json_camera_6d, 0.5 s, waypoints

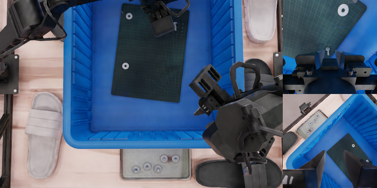R 122 47 514, -42 22 88, -67 -73 -14, 31. L 50 -258 837, 23 -1 97, -35 -93 8, 28. Camera 861, -2 -6 -100
{"right": {"position": [0.122, 0.047, 0.514], "rotation": [-0.610, 0.649, -0.456, -0.673, -0.727, -0.135], "gripper": 0.031}, "left": {"position": [0.050, -0.258, 0.837], "rotation": [-0.907, 0.359, 0.219, -0.351, -0.933, 0.075], "gripper": 0.028}}

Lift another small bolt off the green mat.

{"right": {"position": [0.122, 0.047, 0.514], "rotation": [-0.609, 0.649, -0.456, -0.673, -0.727, -0.135], "gripper": 0.032}, "left": {"position": [0.057, -0.255, 0.854], "rotation": [-0.903, 0.367, 0.222, -0.360, -0.930, 0.071], "gripper": 0.028}}
